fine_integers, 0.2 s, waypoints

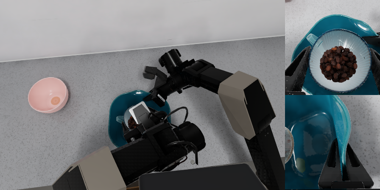R 395 6 76, -8 72 -69, 89 -27 -38, 7. L 292 48 187, 73 37 -58, 47 -88 3, 84. Camera 130 44 728, 39 -4 -92, -10 -100 0
39524,607,7552,-20064,-12649,-4532,744,29186,4776,18699,-25446,-6467,-13300,8368

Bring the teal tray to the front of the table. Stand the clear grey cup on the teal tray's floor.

39281,541,6396,-20052,-12659,-4352,0,29311,4814,16185,-24891,-6706,-13155,7336
